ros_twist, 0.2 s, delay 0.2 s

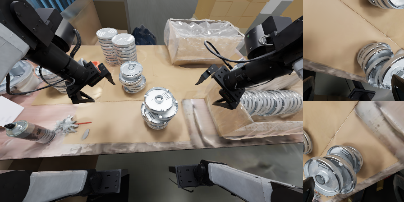R 269 -231 256, 30 22 -93, -68 -62 -38, 98. L 294 167 252, 15 -30 -94, 54 -78 33, 98. Camera 52 2 548, 54 -5 -84, -6 -100 3

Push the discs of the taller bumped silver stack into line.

right_twist: {linear: {x: -0.013, y: 0.054, z: -0.031}, angular: {x: 0.49, y: 0.61, z: -0.84}}
right_gripper: {position: 0.098}
left_twist: {linear: {x: 0.025, y: -0.128, z: -0.041}, angular: {x: -0.18, y: 0.69, z: 0.69}}
left_gripper: {position: 0.098}
